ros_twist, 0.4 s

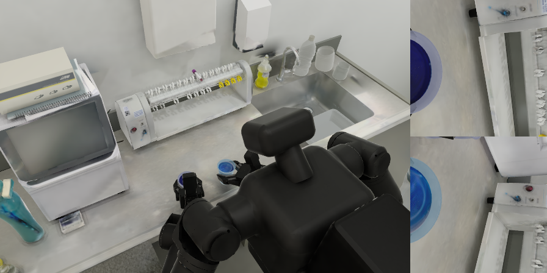R 347 -30 84, 81 47 -34, 50 -87 0, 62. L 369 120 86, 90 -29 -34, -31 -95 -1, 62. Camera -293 402 1100, 60 -33 -73, -48 -88 0

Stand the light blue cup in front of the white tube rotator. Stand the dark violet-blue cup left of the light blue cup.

right_twist: {linear: {x: 0.020, y: -0.002, z: 0.000}, angular: {x: 0.00, y: 0.00, z: 0.00}}
right_gripper: {position: 0.053}
left_twist: {linear: {x: 0.037, y: -0.005, z: 0.000}, angular: {x: 0.00, y: 0.00, z: 0.00}}
left_gripper: {position: 0.053}
